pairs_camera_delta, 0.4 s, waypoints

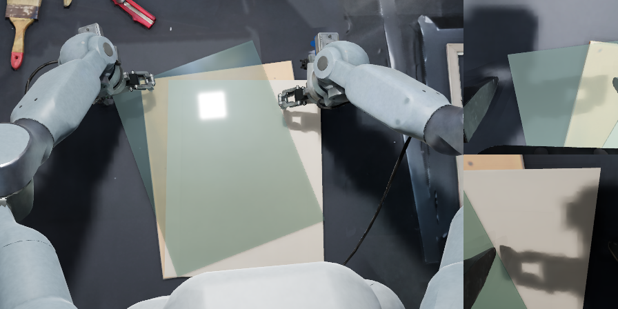R 164 -104 1496, -12 19 98, 99 -3 13, 101. L -228 -129 1500, 11 15 98, 96 -28 -7, 101. Camera 1459, 0 -18 -98

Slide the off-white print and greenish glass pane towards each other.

R: position x=+0 y=+0 z=+0 rotation rx=+0.0 ry=+0.0 rz=-0.1 | L: position x=+0 y=-2 z=+0 rotation rx=-0.1 ry=+0.1 rz=+0.2
